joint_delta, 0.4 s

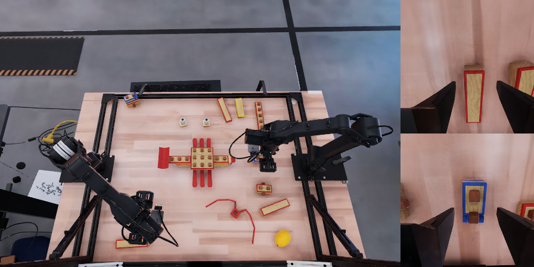R joints -10 80 45 -55 0 -7, 36 -257 60, 0 -1 -100, 100 -6 0, 49. L joints -41 103 73 -59 1 -38, -216 223 72, -1 0 -100, -100 6 0, 49. Camera -301 15 1024, 42 0 -91, -1 -100 0

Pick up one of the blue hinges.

R499517484531500498500 L500499499500499500501
